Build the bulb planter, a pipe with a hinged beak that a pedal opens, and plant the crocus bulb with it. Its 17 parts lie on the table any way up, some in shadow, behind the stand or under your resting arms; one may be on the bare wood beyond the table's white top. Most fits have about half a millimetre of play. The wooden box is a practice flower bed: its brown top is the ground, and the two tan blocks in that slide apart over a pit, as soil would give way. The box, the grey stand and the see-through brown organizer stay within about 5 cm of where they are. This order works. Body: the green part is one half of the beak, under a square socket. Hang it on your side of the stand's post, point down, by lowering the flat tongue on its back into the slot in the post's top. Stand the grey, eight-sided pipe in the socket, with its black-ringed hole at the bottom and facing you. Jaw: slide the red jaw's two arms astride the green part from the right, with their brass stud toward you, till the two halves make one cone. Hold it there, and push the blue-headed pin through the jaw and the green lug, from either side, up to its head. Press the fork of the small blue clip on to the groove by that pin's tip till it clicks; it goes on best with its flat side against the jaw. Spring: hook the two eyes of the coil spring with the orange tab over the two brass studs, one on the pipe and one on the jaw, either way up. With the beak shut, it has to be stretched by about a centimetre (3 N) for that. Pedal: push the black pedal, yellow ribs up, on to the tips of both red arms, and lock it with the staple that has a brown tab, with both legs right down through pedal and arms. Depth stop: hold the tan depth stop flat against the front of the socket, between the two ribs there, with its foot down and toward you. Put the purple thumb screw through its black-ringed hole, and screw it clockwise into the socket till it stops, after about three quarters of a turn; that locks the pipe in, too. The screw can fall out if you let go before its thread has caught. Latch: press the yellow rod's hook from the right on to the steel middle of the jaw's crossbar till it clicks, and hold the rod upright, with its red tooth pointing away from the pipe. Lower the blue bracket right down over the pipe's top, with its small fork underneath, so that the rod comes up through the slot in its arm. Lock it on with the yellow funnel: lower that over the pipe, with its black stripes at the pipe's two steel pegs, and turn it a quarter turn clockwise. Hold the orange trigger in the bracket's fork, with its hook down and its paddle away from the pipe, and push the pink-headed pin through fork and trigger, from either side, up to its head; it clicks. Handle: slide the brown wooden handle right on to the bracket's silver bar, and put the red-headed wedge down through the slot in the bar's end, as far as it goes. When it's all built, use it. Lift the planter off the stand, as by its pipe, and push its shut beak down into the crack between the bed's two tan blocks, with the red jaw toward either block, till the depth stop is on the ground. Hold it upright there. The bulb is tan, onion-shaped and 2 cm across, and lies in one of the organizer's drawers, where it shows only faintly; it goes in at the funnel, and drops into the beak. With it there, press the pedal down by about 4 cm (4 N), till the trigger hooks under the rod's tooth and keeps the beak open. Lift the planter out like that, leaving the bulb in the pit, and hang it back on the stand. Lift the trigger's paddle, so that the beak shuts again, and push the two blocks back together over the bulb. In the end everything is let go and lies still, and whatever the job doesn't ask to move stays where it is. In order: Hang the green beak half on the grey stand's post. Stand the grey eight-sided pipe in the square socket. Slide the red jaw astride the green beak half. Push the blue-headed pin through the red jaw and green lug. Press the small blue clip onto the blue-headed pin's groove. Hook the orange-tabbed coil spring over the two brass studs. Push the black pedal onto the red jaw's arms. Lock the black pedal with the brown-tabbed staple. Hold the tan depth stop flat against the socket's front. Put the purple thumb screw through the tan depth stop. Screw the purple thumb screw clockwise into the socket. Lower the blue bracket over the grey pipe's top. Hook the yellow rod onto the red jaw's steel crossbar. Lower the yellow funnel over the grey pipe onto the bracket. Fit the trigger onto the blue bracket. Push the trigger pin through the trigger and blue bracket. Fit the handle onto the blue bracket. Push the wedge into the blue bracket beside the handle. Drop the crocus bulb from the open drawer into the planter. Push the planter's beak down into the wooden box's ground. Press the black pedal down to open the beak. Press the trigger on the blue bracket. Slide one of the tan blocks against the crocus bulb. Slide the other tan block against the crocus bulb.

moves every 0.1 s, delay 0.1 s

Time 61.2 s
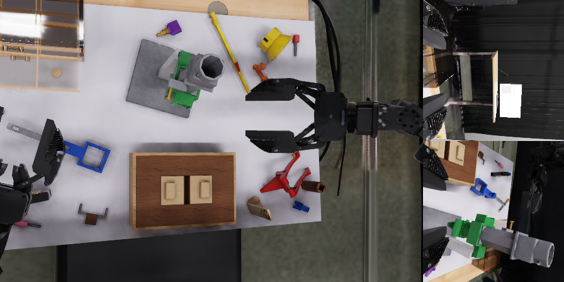C572 R574663264417556500492487599052e679586210 L482664267524499597597499476063e424608177

R519508487502494490500
R525512483503492487500
R520509487502494491500
R520508487502494491500
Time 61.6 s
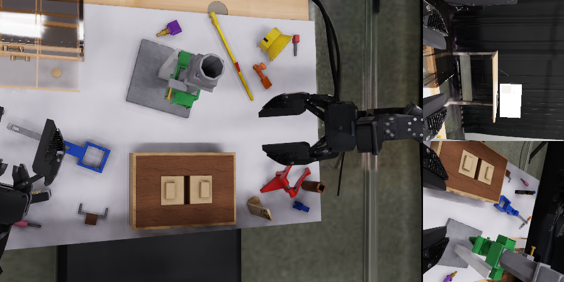C572 R582667259426567495481486597052e681586204 L482664267524499597597499476063e424608177

R525511483503493487500
R519507487502495490500
R518506486502494491500
R526510483502492487500
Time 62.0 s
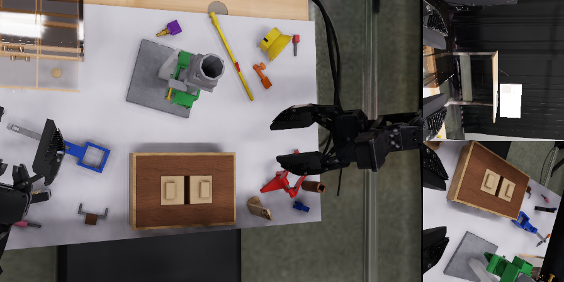C572 R592672253439578491469487594052e683587199 L482664267524499597597499476063e424608177

R519507486501495490500
R518505487502495490500
R525508483503493487500
R518505486502495491500
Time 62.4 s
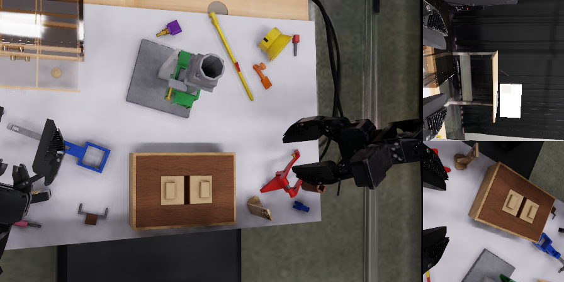C572 R603676247455589489458491590052e685592194 L482664267524499597597499476063e424608177

R515504487501495492500
R519505487502494489500e503532486
R516504486501495490500
R507502491501498496500
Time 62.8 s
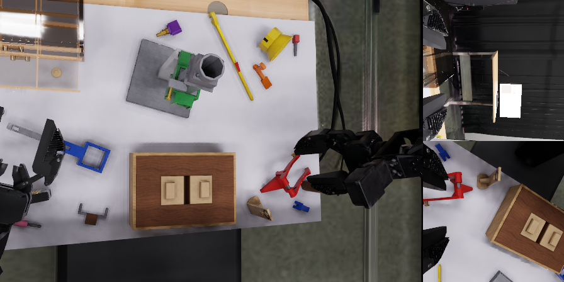C572 R610678242469594487451496587052e687602187 L482664267524499597597499476063e424608177

R507502494501498496500e498530489
R508502493501498495500e498527490
R504501493501497496500
R506500494501498496500
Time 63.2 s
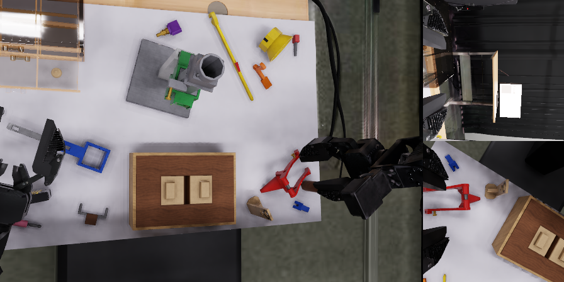C572 R614679239476596488448498585052e686611183 L482664267524499597597499476063e424608177

R506501495500498497500
R504501495500498497500
R505501496501499497500
R506501495501499497500
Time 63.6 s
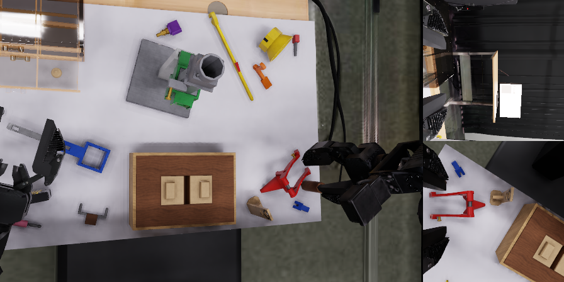C572 R616680238481598488446500584052e686612182 L482664267524499597597499476063e424608177

R503501496e501497499
Re501492502
hold
hold
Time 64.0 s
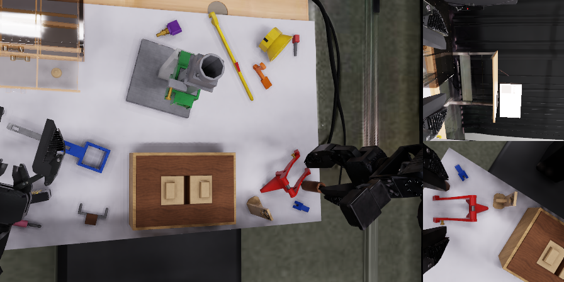C572 R618680237483598489446500584052e687612181 L482664267524499597597499476063e424608177

hold
hold
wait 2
R491510494500499499522e501486510
R484519490500499500522e502474519
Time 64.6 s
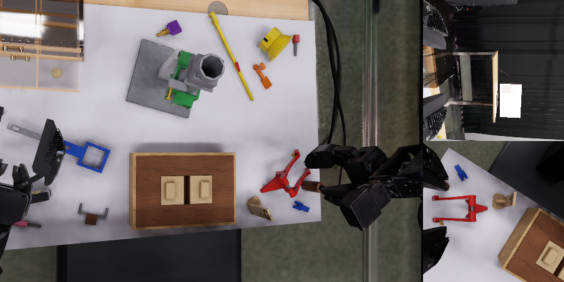C572 R616681237482598490446499584056e687609183 L482664267524499597597499476063e424608177

R485520486498499500518
R491519489498500499509
R495517493
R496515493
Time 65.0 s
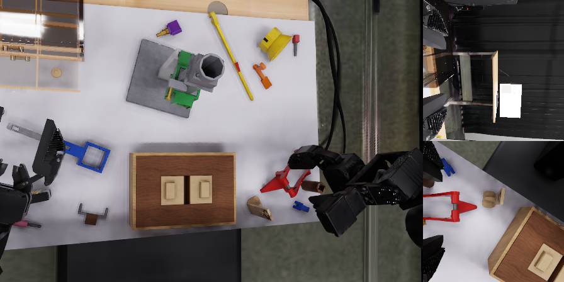C572 R611688233482598489445500584075e686599191 L482664267524499597597499476063e424608177

R497512495e496481516
R498509496e496486513
R500508498
R500508499
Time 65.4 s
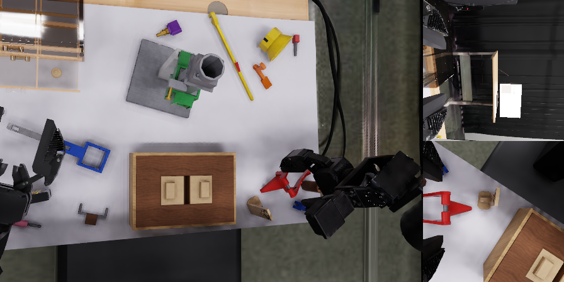C572 R609692231483598488445500583075e685593197 L482664267524499597597499476063e424608177

R501508500
R501508500
R501507500
R501504500
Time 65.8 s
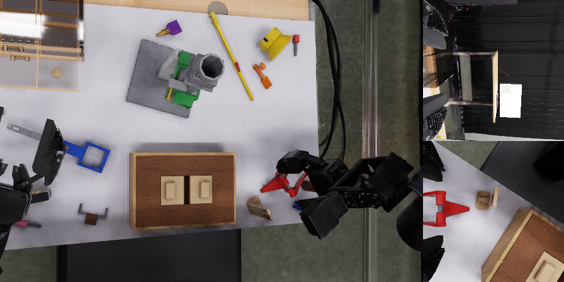C572 R609695231483598488445501583075e684592199 L482664267524499597597499476063e424608177

R502501501
R502500501
R501500502
R501500502
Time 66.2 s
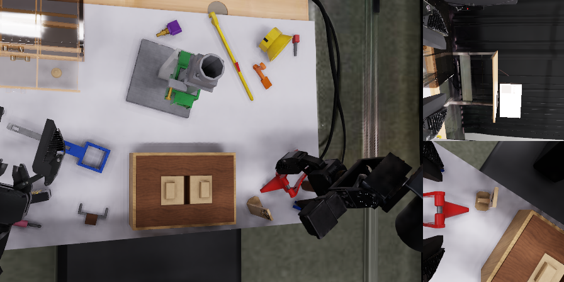C572 R609695231483598488445501583075e684591200 L482664267524499597597499476063e424608177

R502500502
R502501501
R502501502
R501500502
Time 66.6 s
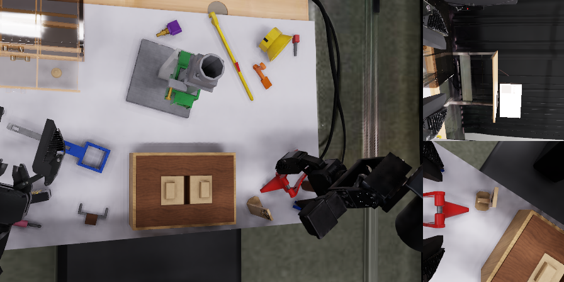C572 R609695231483598488445501583075e684591200 L482664267524499597597499476063e424608177

R501500502
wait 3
R502501501500500500460
R502501501500500500460
R501500500500501500460
R500500501500501500460
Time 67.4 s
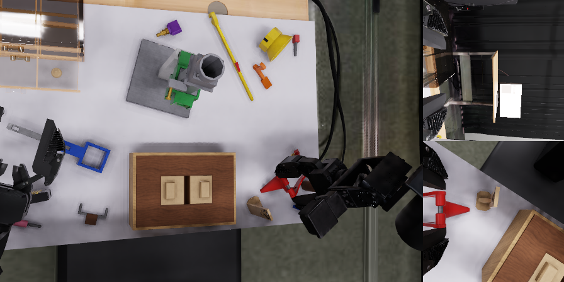C572 R609696231483598488445501584050e684592200 L482664267524499597597499476063e424608177

R500500500500500500460
R500500500501500500460
R500500500501500500460
hold
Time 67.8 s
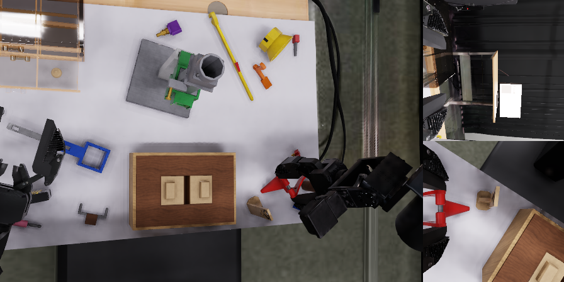C572 R609696231483598488445500584050e684592199 L482664267524499597597499476063e424608177

hold
hold
hold
L506513506499505504475
L511526512499509507475
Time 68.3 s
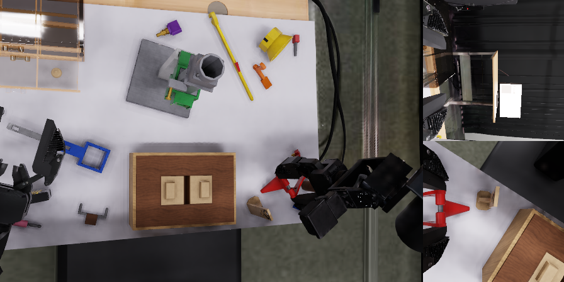C572 R609696231483598488445500584050e684592199 L484666267528501596596501472060e424609177

L510530516499509507479
L509531515499511508491
L507532514498512509500
L502521511499508506500
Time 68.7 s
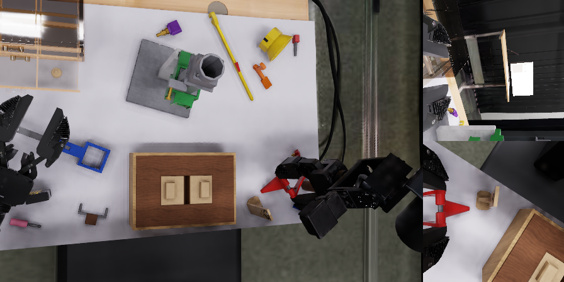C572 R609696231483598488445500584050e684592199 L488680272543508590589511456039e425614177

L498515505498508506500
L496518501496512509500
L487517495494513511500
L482512490493513511500
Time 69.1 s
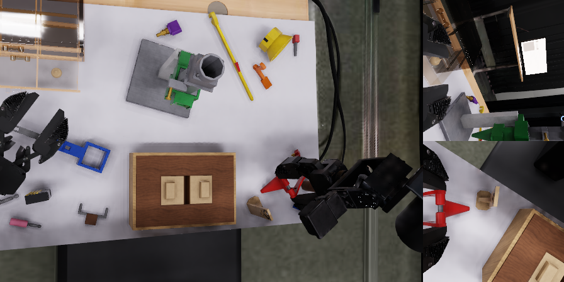C572 R609696231483598488445500584050e684592199 L487687271556519581579517442039e425612178

L477508482491512512500
L474506478490511512500
L474506474490509511500
L475507472490508511500
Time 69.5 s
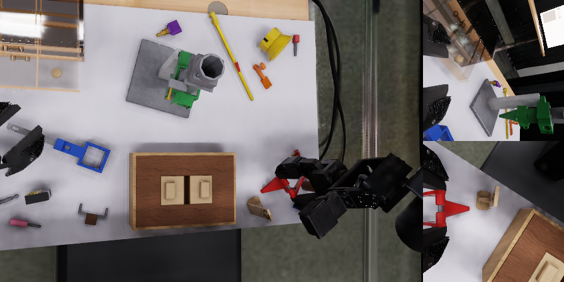C572 R609696231483598488445500584050e684592199 L477690263563538568566520427039e424599179

L482506477492506508500
L481506478493505508500
L479508473491505508500
L480507475492504508500
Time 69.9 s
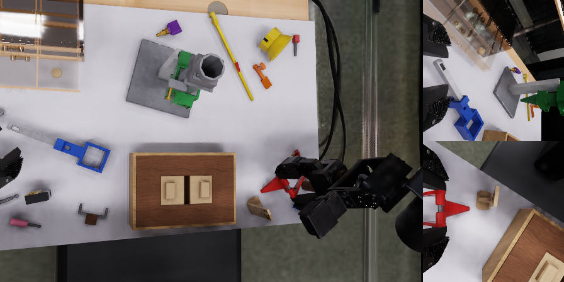C572 R609696231483598488445500584050e684592199 L469692253563553557557518420039e425588181

L480507475491504508500
L479507471490505509500
L479506475491503509500
L480506474491503509500
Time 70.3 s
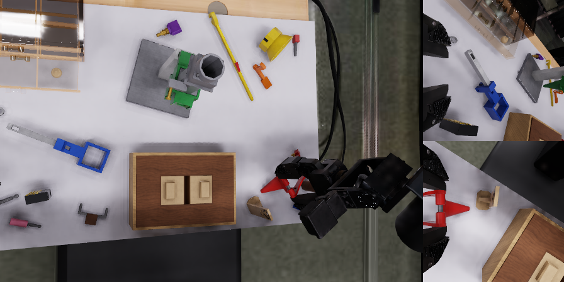C572 R609696231483598488445500584050e684592199 L461695243559567546551514415039e427578183

L480506470491504509500
L480506472491504508500
L480506471491503508500
L479505472491503509500
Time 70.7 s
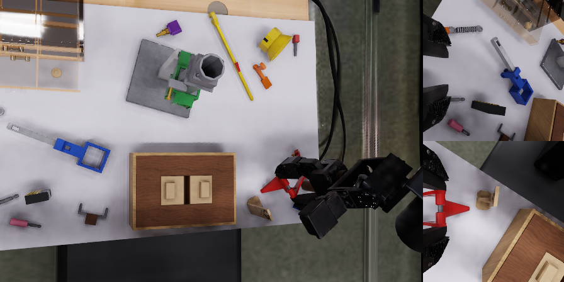C572 R609696231483598488445500584050e684592199 L453697233552578535545509411039e430571185

L481504473491503508500
L489502483494502505500
L492501486495501504500
L492501485496501504500
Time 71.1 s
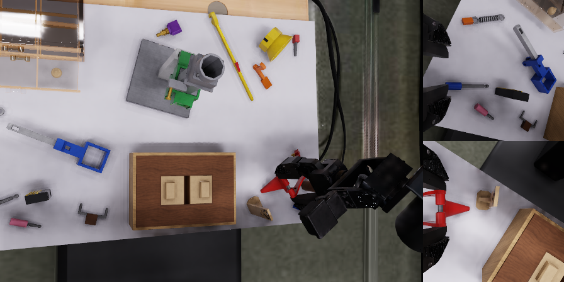C572 R609696231483598488445500584050e684592199 L447698225546585526542505409039e432566187

L491501485496501504500
L492501488496501503500
L494501491497501503500
L495501492497501502500
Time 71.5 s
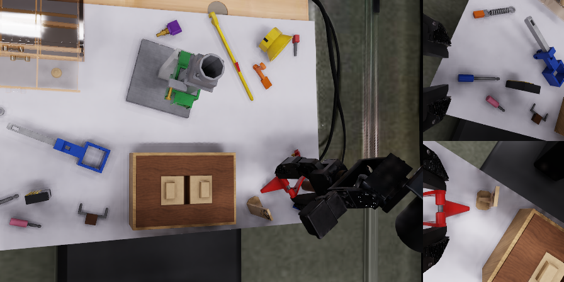C572 R609696231483598488445500584050e684592199 L444698220542588521541502409039e434564188

L496501492498501502500
L495501493498501502500
L495500493498500502500
L497500494498500501500
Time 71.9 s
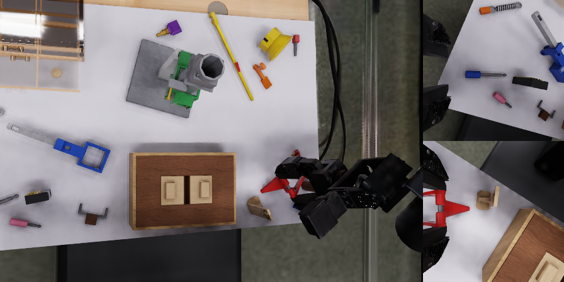C572 R609696231483598488445500584050e684592199 L442698218540590518540501408039e434563189

L499501496
L500501498
hold
hold
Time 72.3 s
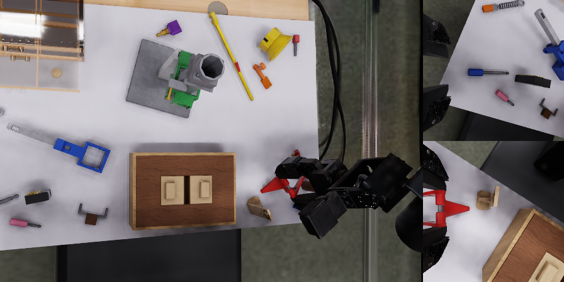C572 R609696231483598488445500584050e684592199 L442698217540590517539500408039e434563189

L511509503
L521516507
L526515510
L519514508
L514513506
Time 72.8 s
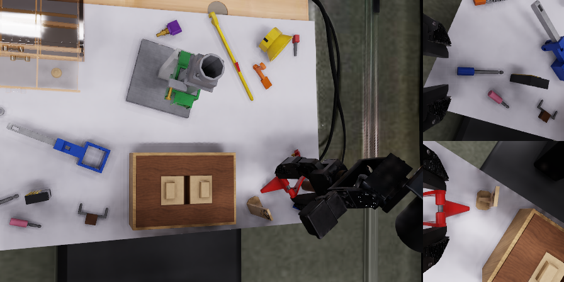C572 R609696231483598488445500584050e684592199 L449704220539590517540500408039e433565190

L511512504
L509510504
L507508503
L507506503
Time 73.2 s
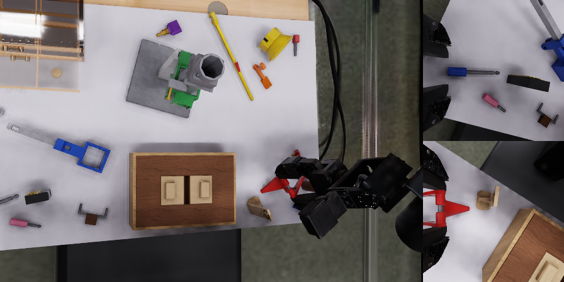C572 R609696231483598488445500584050e684592199 L452708221539590517540500408039e432569191

L505506502
L505507502
L504507502
L503506503
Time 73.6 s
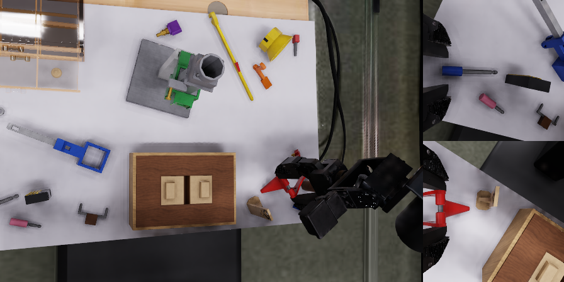C572 R609696231483598488445500584050e684592199 L453711221540590517540500408039e431571191

L502503502
hold
hold
hold
L500500501500501500461
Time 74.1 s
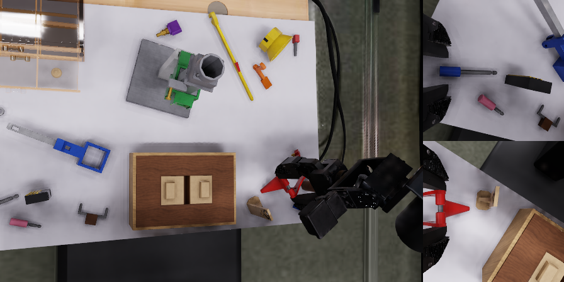C572 R609696231483598488445500584050e684592199 L454712222539590517540500408039e430572191

L501500501500501500461
L500500500500500500470
L500500500500500500486
L500500500500500500486
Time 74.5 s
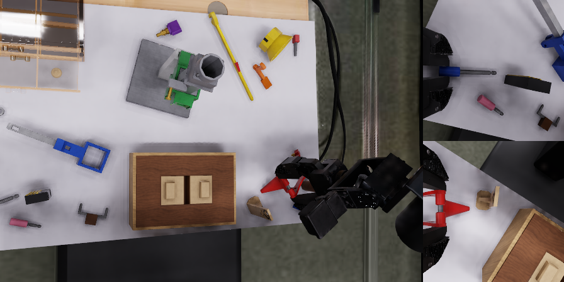C572 R609696231483598488445500584050e684593198 L454712222540590517539500408015e430572191

L500500500500500500486
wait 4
R500486500
R500472499
R495479509505494502490
R493493517509489504490
R495501519510486504490
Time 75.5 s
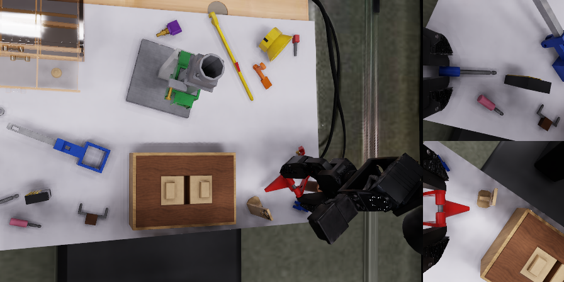C572 R608688234481598493438494579050e686596193 L454712222540590517539500408015e430572191

R495503518510486504490
R495503517511485504490
R495502516511485504490
R494502514511486504490
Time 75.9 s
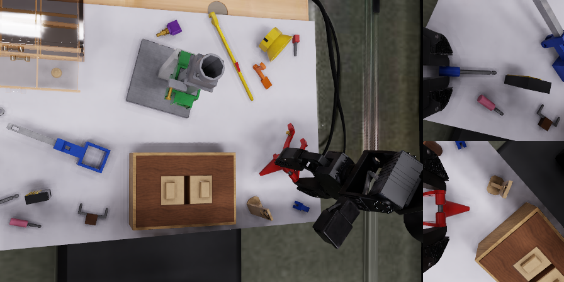C572 R605689241476597504424478561050e686600189 L454712222540590517539500408015e430572191

R495501513512486503490
R494501511512486503490
R494501510511486502490e500510493
R494501509511485502490e500506496
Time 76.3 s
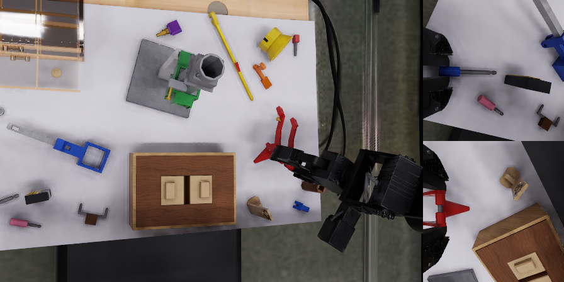C572 R602689246470594515414466539050e687606185 L454712222540590517539500408015e430572191

R495502509512485502490
R496502509512485502490
R495502507511485502490e500502497
R496501508511486501490
